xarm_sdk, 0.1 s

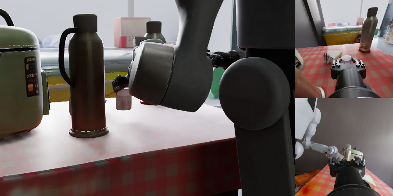R 340 -67 222, 22 96 18, 93 -26 24, 82. L 524 23 94, 85 -34 -41, -39 -92 -2, 55. Camera -371 718 273, 73 -65 -18, -67 -75 0
right.set_servo_cartesian([340.1, -66.8, 222.3, 53.4, -72.3, -157.5])
right.set_gripper_position(683)
left.set_servo_cartesian([524.0, 23.0, 93.7, -176.6, -65.8, -25.8])
left.set_gripper_position(462)

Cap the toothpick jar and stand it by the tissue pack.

right.set_servo_cartesian([340.0, -66.8, 222.1, 53.4, -72.3, -157.5])
right.set_gripper_position(686)
left.set_servo_cartesian([563.7, 50.6, 90.1, -178.9, -64.6, -14.9])
left.set_gripper_position(123)
